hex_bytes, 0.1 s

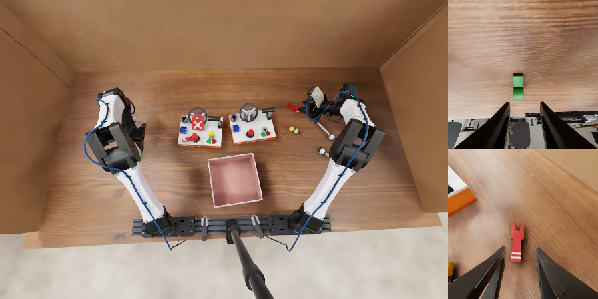R 370 850 490, -61 65 46, 59 -2 81, 39. L -371 846 281, 3 87 -49, 100 -3 1, 38. Camera 899, 0 95 31, 100 0 0

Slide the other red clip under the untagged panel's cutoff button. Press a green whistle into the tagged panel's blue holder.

8008008007FD8078009638088038078077F48069AD
